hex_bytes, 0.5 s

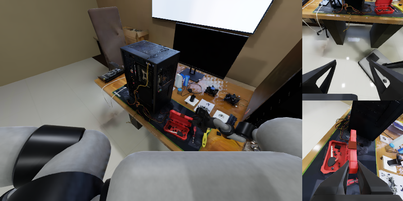R 235 531 358, -64 55 53, 47 -27 84, 21. L -336 546 139, 48 61 63, 79 0 -61, 89. Base. Camera 634, 0 72 70, 100 0 0

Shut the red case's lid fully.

7FF69F7E15E68074D872C800800800800800800000800800800
